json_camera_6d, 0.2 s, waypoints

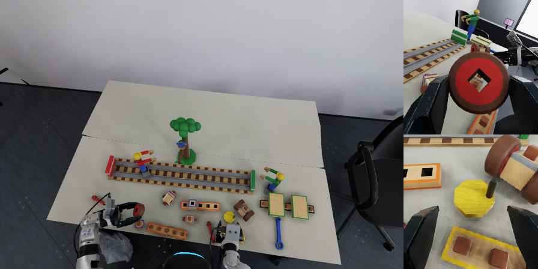R 108 353 990, 8 -48 87, 99 11 -2, 63. L -233 279 917, 97 -21 14, 25 63 -73, 51. Camera 1073, 1 -49 -87
{"right": {"position": [0.108, 0.353, 0.990], "rotation": [0.085, -0.868, -0.489, 0.994, 0.111, -0.025], "gripper": 0.063}, "left": {"position": [-0.233, 0.279, 0.917], "rotation": [-0.064, -0.745, -0.664, 0.248, 0.633, -0.734], "gripper": 0.051}}

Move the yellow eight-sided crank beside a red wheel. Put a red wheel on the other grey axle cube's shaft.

{"right": {"position": [0.090, 0.337, 0.966], "rotation": [0.016, -0.885, -0.464, 1.000, 0.022, -0.006], "gripper": 0.052}, "left": {"position": [-0.233, 0.279, 0.917], "rotation": [-0.064, -0.745, -0.664, 0.249, 0.633, -0.733], "gripper": 0.010}}
